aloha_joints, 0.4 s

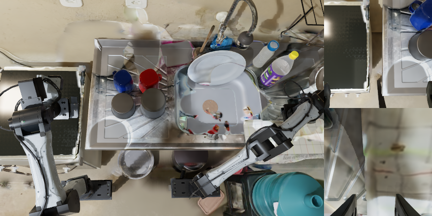R joints -55 144 136 -78 2 35, 281 -643 56, 0 -7 -100, -100 0 0, 40. L joints 13 77 97 -83 7 10, 279 270 303, 47 -2 -88, 0 -100 2, 98. Camera 0 -4 1148, 30 -7 -95, -2 -100 7
[0.222, 1.352, 1.699, -1.445, 0.123, 0.179, 1.00, -0.957, 2.514, 2.370, -1.366, 0.040, 0.607, 0.40]

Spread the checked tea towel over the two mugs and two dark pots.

[0.222, 1.352, 1.699, -1.445, 0.123, 0.179, 1.00, -0.963, 2.531, 2.359, -1.360, 0.033, 0.603, 0.40]
